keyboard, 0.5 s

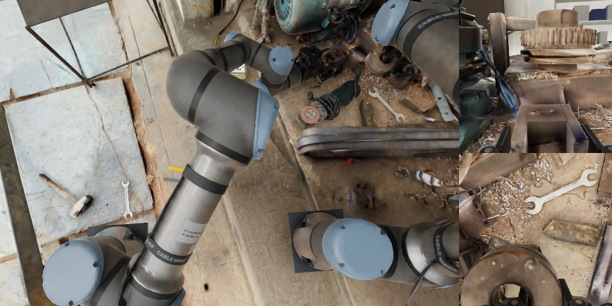R 488 661 427, 0 100 -1, 24 -1 -97, 33. L 410 819 572, 88 7 47, 47 0 -88, 70. Camera 909, 4 97 25, 100 -4 0

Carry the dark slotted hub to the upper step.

R> x33 L> f1 x41
